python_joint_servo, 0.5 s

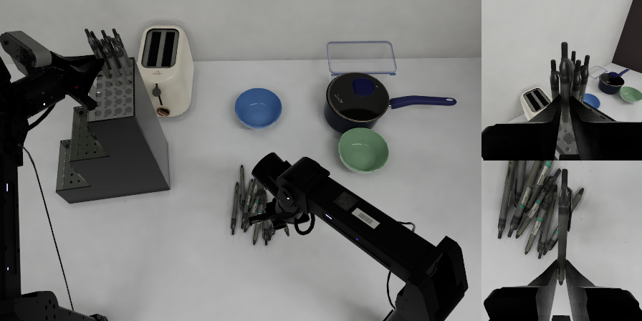R joints 41 99 82 -69 2 26, 255 -89 75, 3 2 -100, 26 -97 -1, 9. L joints 12 91 101 -29 49 15, 454 260 386, 75 -62 -24, -63 -77 1, 10. Camera 0 0 902, 44 1 -90, 0 -100 -1
right.servo_j([0.711, 1.734, 1.433, -1.197, 0.042, 0.454])
right.gripper.move(0.009)
left.servo_j([0.207, 1.593, 1.765, -0.506, 0.863, 0.261])
left.gripper.move(0.010)

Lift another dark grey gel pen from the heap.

right.servo_j([0.875, 1.810, 1.694, -1.341, 0.062, 0.376])
right.gripper.move(0.000)
left.servo_j([0.204, 1.562, 1.644, -0.407, 0.860, 0.264])
left.gripper.move(0.000)
